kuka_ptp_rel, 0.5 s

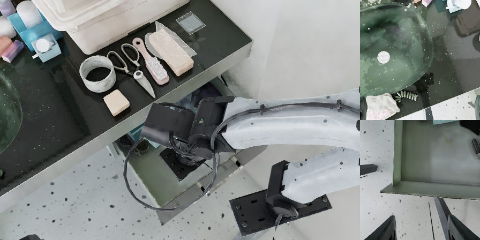R joints 57 72 40 -45 7 32, 143 -68 315, 22 12 -97, 42 -91 -2, 48. L joints 12 77 99 -84 5 11, 274 293 575, 49 1 -87, 0 -100 -1, 98. Camera -118 11 1023, 44 -13 -89, -28 -96 0

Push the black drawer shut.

R: PTP_REL {A1 13.30, A2 31.72, A3 -10.69, A4 39.12, A5 0.62, A6 13.46}
R: GRIP(34.9)
